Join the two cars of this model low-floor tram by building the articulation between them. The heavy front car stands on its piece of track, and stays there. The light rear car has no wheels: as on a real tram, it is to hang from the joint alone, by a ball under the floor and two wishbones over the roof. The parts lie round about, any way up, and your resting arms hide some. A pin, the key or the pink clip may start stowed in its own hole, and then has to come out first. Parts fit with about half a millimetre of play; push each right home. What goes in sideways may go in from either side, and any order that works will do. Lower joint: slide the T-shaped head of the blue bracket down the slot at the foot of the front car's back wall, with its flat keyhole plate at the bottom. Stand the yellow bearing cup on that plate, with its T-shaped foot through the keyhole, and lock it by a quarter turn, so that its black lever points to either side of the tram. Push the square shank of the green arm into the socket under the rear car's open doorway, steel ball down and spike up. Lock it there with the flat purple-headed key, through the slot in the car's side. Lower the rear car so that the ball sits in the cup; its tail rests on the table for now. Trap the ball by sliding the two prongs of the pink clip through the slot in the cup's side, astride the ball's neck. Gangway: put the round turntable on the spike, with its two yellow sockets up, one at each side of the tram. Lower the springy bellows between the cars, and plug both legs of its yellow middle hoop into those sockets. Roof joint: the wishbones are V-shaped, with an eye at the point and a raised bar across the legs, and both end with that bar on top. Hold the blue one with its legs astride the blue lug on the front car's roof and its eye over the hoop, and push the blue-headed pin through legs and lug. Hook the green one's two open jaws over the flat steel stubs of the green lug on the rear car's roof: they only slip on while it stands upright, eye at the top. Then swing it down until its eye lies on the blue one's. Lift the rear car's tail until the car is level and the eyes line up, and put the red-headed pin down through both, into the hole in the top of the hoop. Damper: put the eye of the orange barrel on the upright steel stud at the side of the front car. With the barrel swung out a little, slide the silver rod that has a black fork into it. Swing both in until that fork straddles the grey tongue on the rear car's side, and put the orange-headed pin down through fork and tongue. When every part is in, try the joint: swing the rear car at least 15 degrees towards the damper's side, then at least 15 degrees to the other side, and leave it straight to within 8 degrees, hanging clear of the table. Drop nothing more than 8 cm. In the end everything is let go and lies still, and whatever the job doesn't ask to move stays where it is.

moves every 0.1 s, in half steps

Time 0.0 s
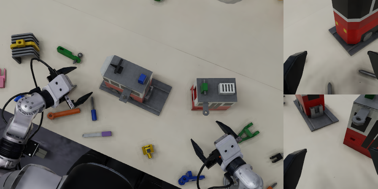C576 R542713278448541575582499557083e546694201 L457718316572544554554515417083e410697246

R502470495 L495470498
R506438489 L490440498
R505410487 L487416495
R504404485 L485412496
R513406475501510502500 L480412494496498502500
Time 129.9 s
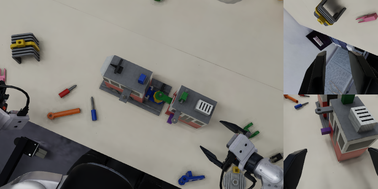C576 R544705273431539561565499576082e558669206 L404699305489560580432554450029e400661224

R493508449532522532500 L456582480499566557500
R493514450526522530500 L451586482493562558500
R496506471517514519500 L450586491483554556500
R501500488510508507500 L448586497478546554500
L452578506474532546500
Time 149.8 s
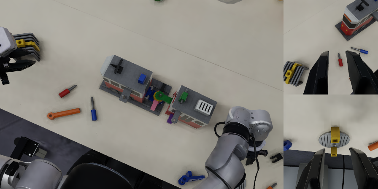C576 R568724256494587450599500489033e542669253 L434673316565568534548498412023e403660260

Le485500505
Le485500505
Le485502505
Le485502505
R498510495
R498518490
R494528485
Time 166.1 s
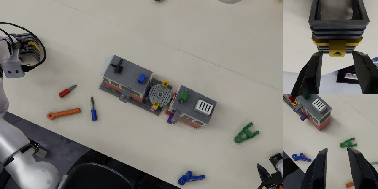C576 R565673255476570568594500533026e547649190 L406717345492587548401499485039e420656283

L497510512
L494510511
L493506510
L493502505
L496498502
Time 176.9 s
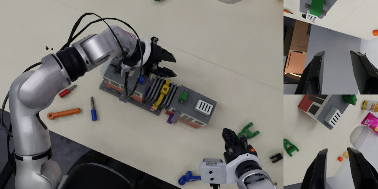C576 R547680272484573567469432567026e550648195 L519676313578562495496514599034e448638286

R464536492493420484500 L504402549473442449500
R466538487487422486500 L487406560472440451500
R470542482483422486500 L479404566472440451500
R473546479479424487500 L462412573472438456500
R476550476476424486500 L449416577470438456500
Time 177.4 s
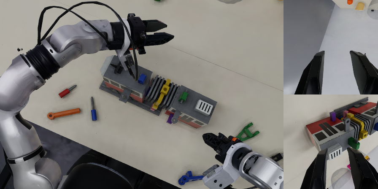C576 R538689270458582539428444541026e556649211 L512658329589535529458538582034e436638285

R482552473472428486500 L431428581468438457500
R483552472469430485500 L422434580466438458500
R492550473469442483500 L409448575463440461500
R498548475469450483500 L395462575462440462500
R501554473467454480500 L384474569459440461500e460522489
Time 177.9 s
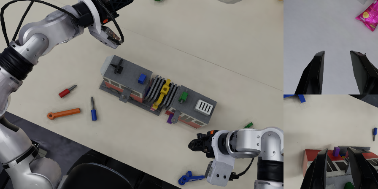C576 R532700266456590498411457511026e555651232 L490649347574525563441568542034e427640282

R513570464458454470500 L379486562455440463500e463524490
R516580456453458468500 L379498547453446464500
R514574461457460467500 L375504540452448464500
R519564468463468466500 L375526524447450464500
R518558472468476468500 L377540515443452464500
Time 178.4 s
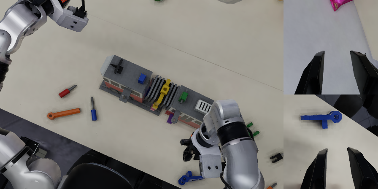C576 R531717258482589458404476490026e547653248 L461652357548537579452587488034e419644279

R519550474481486476500 L387552497441456465500
R516546478490494482500 L392562488439458466500
R509526485497500493500e489490509 L408570470438462464500
R506510493e485482511 L415572461436462463500
R509500496 L438572444435466461500
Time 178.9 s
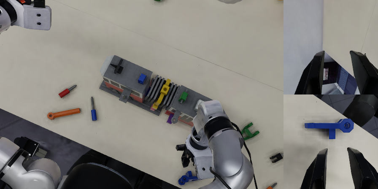C576 R532724255490587452402482487026e543655253 L437666352534562570486577438034e413647273

R512500497 L452570436434470459500
R511498500 L469564424435472457500
R510496502 L483556418436474454500
R507498501e486482508 L501542408439476450500
R504498500e484482509 L516528403442476447500
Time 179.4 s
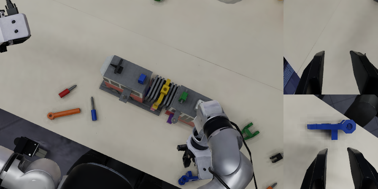C576 R533723255492587452402483487026e542653254 L428678335544577546526539411034e408649266

R505502498 L530506404449478448500
R505502496 L536490408456480449500
L539476420467484455500
L536472427473486459500
L529478457485494476500e495494474
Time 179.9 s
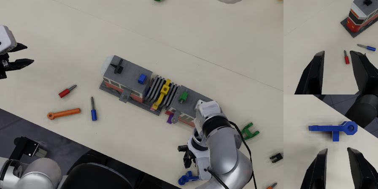C576 R533724255492587451402484487026e541652254 L432675319561570536548504412034e403653258

L519488479493500490500e499488487
L515488495
L518482501507508497500
L511494500
L511496500
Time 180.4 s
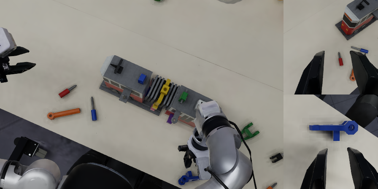C576 R534724255492587452402484487026e541652254 L433674316565568534548499412034e403652256

L508498499
L504500500
hold
hold
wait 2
R498510495
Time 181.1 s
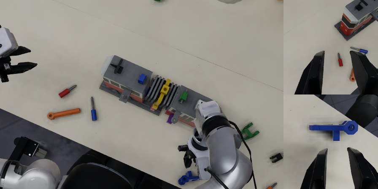C576 R534723255492587452402484487026e541652254 L434673316565568533547499412034e403651256

R498518490
R495526485
R491526484
R493518488
R493516490
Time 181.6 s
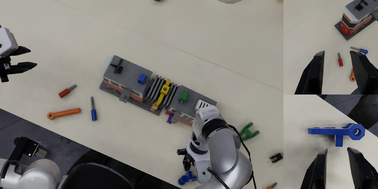C576 R534728253494587452402485485026e541654254 L434674316565568534547499412034e403651256

R493516490
R494516487
R494516487
R494516487
R494516487
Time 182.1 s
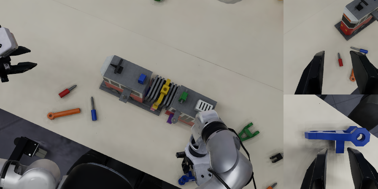C576 R533731251494588452402485485026e542656254 L434674316565568534547499412034e403651256

R495512489
R495506493
R496502495
R496502495
R496502495
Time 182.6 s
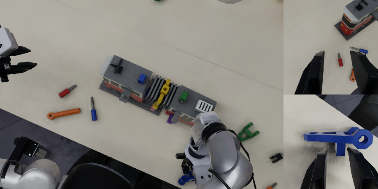C576 R533732250494588452402485485026e542656254 L434674316565568534547499412034e403651256

R496502495
R497500497
hold
hold
R499500498500500500473
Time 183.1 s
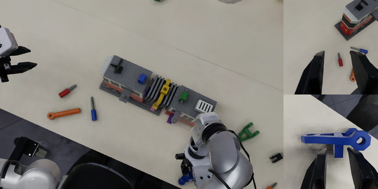C576 R533732250492587452402484487020e542657254 L434674316565568534547499412034e403651256

R500500500502500499473
R500500500500498500487
R498500501500498500491
R500500500500498500491
R502500499502500499491
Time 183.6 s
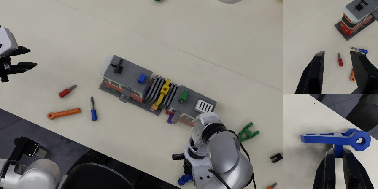C576 R532732250492587452402484487010e543656254 L434674316565568534547499412034e403651256

hold
hold
hold
hold
R501480502
R499460503
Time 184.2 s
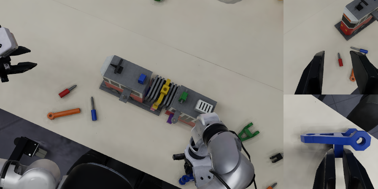C576 R533731251493588453402485486010e544655252 L434674316565568534547499412034e403651256

R497458497503502512491
R494468492507506521491
R499478498518514536491
R501482506527520543491
R507486512534534546491
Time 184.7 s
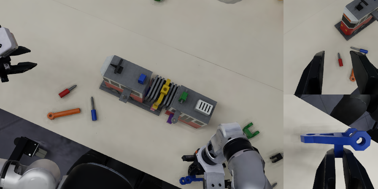C576 R534724250468588466406465498010e551651241 L434674316565568534547499412034e403651256

R508486514535542546491
R516488517533554540491
R520488520530560537491
R527490521524570529491
R532492523519574524491
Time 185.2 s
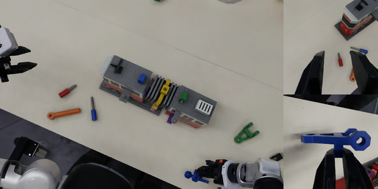C576 R539722251439579507425440527010e558653223 L434674316565568533547499412034e403651256

R529490527514580522491
R534494527511582519491
R537494525506584515491
R541496524502584514491
R540498522497584512491
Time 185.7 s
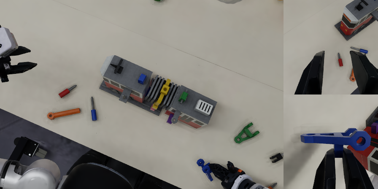C576 R548722255449572547459431560010e558653212 L434674316565568533547499412034e403651256

R537500521493584514491
R539502518489584514491
R539504518485584515491
R540506515480584515491
R539508514477582517491
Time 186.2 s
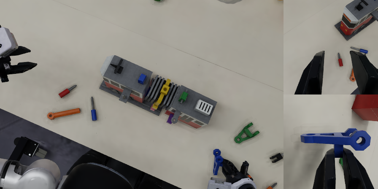C576 R557722258479575563509437578010e556652204 L434674316565568533547499412034e403651256

R538508512473580518491
R536512508469580520491
R531512506468576521491
R528512503466570522491
R518510501466558522491
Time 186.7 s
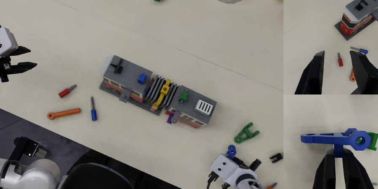C576 R563725259499586552555457572010e555651204 L434674316565568533547499412034e403651256

R513510499466550522491
R505508498471538519491
R504506498477532517491e507510521
R506504499485522511491e506512513
R505500511493512505491
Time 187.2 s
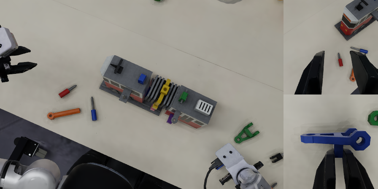C576 R564728257498596529579484559010e557652210 L434674316565568533547499412034e403651256

R506498524
R503512512
R503520507
R504520509
R505514507
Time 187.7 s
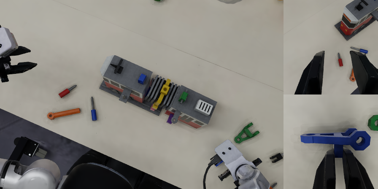C576 R564731258498596529579484559010e558654213 L434674316565568533547499412034e403651256

R504504505
R503500503
hold
hold
R500500500500500500519
R500500500500500500519
